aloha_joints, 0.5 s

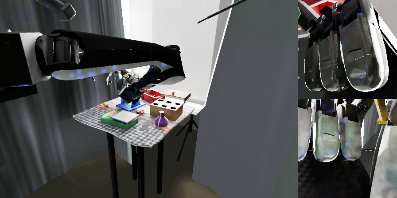R joints -33 -84 60 -142 -72 108, 471 65 168, 4 99 11, -88 9 -47, 10, tips 52 91 63, 57 58 69, 21 78 1, 33 77 -15, 45 76 -30. L joints 16 -73 102 -58 24 89, 542 152 89, -26 -79 -56, 96 -17 -21, 12, tips 29 -98 67, 31 -62 74, 12 -85 1, 27 -83 -11, 43 -81 -24. Camera -200 -564 416, 75 55 -37, 59 -81 0
[0.283, -1.281, 1.787, -1.005, 0.422, 1.547, 0.12, 0.029, -0.098, 0.067, 0.031, -0.062, 0.074, 0.012, -0.085, 0.001, 0.027, -0.083, -0.011, 0.043, -0.081, -0.024, -0.569, -1.474, 1.048, -2.481, -1.257, 1.893, 0.11, 0.052, 0.091, 0.063, 0.057, 0.058, 0.069, 0.021, 0.078, 0.001, 0.033, 0.077, -0.015, 0.045, 0.076, -0.030]

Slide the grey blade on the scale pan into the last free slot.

[0.283, -1.281, 1.787, -1.005, 0.422, 1.547, 0.00, 0.028, -0.099, 0.067, 0.031, -0.062, 0.074, 0.012, -0.085, 0.001, 0.027, -0.083, -0.011, 0.043, -0.081, -0.024, -0.569, -1.474, 1.053, -2.494, -1.256, 1.903, 0.37, 0.052, 0.100, 0.066, 0.058, 0.050, 0.072, 0.021, 0.078, 0.001, 0.033, 0.077, -0.015, 0.045, 0.076, -0.030]
